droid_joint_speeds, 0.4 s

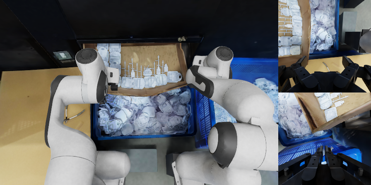R joints 2 -6 -11 -148 -2 152 -129, 479 -293 624, 18 -2 -98, 96 -23 18, 5. L joints 1 -41 0 -153 -1 111 45, 327 220 756, -1 -1 -100, -100 -1 1, 85. Camera 3 51 1622, 35 1 -94, 0 -100 -1

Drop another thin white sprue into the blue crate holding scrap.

[-0.20, 0.32, -0.24, 0.30, 0.08, -0.01, -0.07, 0.99, 0.00, 0.00, 0.00, 0.00, 0.00, 0.00, 0.00, 0.00]
